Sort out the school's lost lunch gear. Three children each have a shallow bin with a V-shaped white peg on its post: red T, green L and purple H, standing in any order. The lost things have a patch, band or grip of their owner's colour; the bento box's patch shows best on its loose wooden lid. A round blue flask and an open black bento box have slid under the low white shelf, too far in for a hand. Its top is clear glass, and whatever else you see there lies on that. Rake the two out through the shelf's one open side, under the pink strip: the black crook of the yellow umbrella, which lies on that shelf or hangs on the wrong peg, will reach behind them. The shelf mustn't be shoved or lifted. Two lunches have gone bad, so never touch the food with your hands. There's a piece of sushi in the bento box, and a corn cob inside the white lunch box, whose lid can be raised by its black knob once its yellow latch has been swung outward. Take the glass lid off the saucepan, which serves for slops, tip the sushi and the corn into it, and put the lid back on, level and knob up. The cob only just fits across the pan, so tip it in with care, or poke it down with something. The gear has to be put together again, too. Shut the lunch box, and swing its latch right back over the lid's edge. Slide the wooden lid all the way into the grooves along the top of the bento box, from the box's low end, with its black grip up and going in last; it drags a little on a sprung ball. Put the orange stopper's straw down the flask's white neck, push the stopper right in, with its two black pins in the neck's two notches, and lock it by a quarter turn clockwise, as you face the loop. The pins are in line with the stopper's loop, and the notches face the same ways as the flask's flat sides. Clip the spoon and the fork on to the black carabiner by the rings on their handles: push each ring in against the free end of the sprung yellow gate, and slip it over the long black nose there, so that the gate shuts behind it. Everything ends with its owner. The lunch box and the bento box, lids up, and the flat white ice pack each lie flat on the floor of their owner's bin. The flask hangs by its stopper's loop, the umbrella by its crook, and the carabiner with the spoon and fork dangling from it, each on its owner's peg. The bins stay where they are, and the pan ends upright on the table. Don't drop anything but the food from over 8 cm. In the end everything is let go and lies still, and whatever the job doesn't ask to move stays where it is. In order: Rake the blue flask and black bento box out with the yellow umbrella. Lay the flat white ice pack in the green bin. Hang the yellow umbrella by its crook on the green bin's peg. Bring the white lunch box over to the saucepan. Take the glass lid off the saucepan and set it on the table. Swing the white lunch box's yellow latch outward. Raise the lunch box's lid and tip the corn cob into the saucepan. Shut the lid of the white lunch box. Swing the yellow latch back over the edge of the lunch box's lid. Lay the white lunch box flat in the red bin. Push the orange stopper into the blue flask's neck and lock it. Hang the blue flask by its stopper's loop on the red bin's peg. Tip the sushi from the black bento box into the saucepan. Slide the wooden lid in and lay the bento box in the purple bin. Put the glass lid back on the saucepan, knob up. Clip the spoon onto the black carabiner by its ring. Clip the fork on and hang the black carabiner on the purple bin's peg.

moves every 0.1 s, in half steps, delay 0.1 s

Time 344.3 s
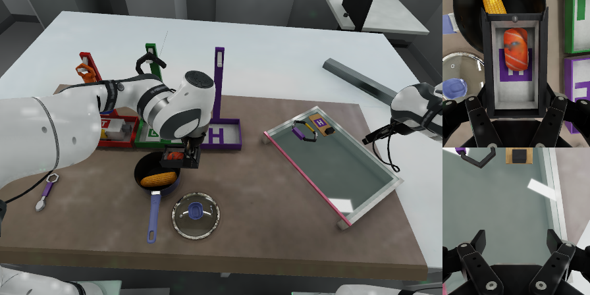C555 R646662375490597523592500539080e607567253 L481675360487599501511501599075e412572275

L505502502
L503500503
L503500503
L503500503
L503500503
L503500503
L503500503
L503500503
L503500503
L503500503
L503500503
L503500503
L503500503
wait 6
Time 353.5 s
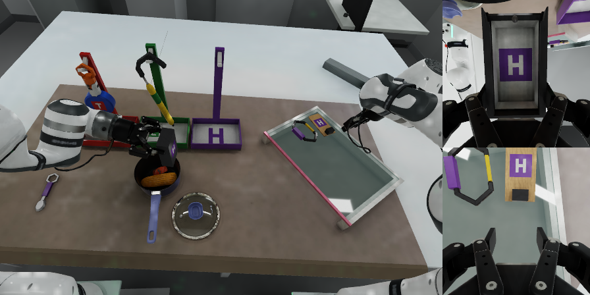C555 R636672398490597522591500541056e608573275 L466658363595529488513496599075e399570273

R484530567503506501500 L525502497525528529490
R483538565503506501500 L526500505529534523490
R485552553503506501500 L524502512535538516490
R491560542503506501500 L521506515537542511490
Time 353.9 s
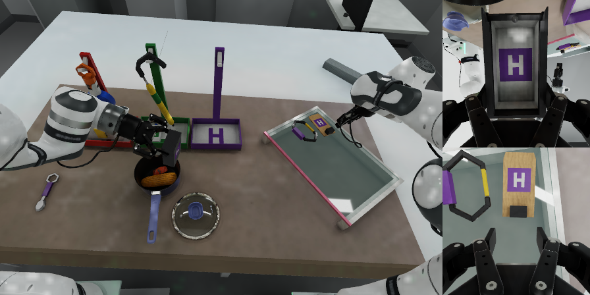C555 R634676405489597522591501541056e608576282 L471656360590541481526486595075e400570269

R495558530502506499500 L521512520536544509490
R498550522504506499500 L520516522535544506490
R497534519504506500500 L522518523532546504490
R495522515504504500500 L520518524532546504490
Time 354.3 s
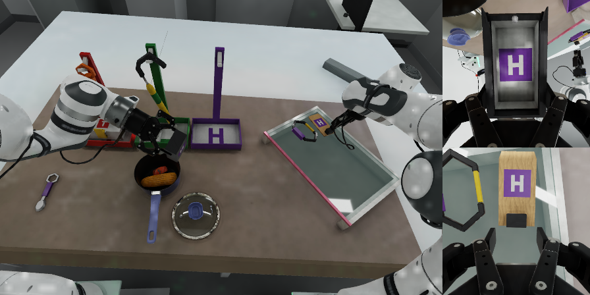C555 R634684408490597522591500541056e608579287 L475655359584547474543469585075e401570271

R496512510 L520518524532548504490
R496508510 L520516524532548504490
R495506509 L522514523532546504490
R495506509 L520514524532546504490
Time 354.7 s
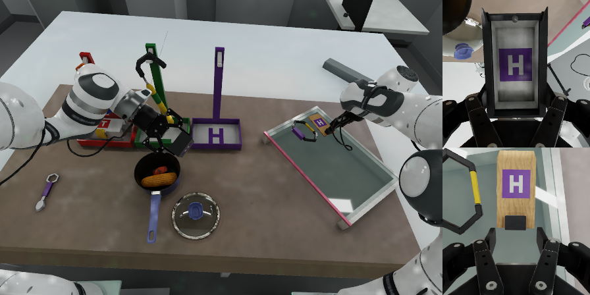C555 R634685409490597522591500540056e608579288 L479656360578553466559456567075e402571276

R495506509 L520514522534546504490
R495506509 L520512522534546504490
R496506506 L518512523534546504490
R499506503 L519512525535546506490
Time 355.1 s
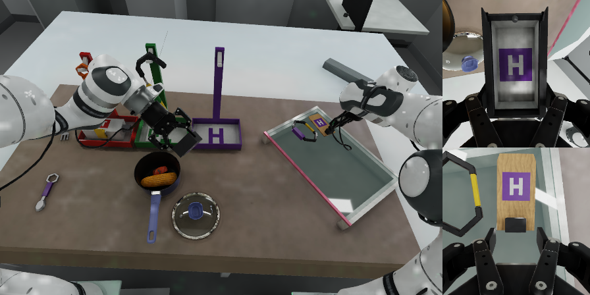C555 R633685410490597523591500540056e608579288 L482656360570560461571446545075e404572279

R502504499 L519514525535546506490
L519514527535546506490
R503500497 L520514529535546506490
L519516531535544506490
